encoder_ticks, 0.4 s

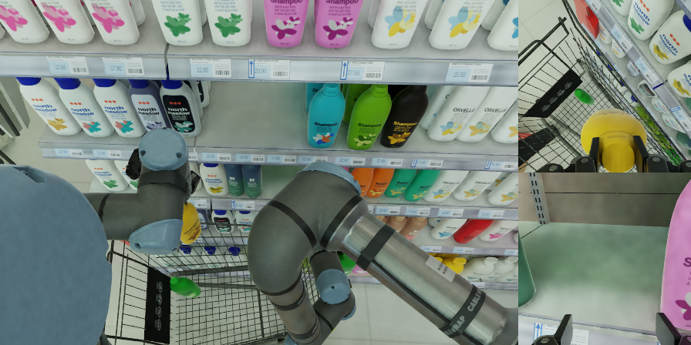R joints -40 -183 -108 83 55 17, 561 -90 -239, 91 18 -38, 19 -98 -1, 76. L joints -88 -104 -137 -21 99 -52, 433 232 -16, 14 16 -98, 81 -58 2, 33. Camera 72 1 749, 52 5 -85, 5 -100 -2
1589,-32,821,2989,2675,2246,76,1050,865,488,1814,3174,1459,33

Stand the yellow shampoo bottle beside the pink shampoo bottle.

1714,1,822,2999,2805,2170,76,1050,865,488,1814,3174,1459,0
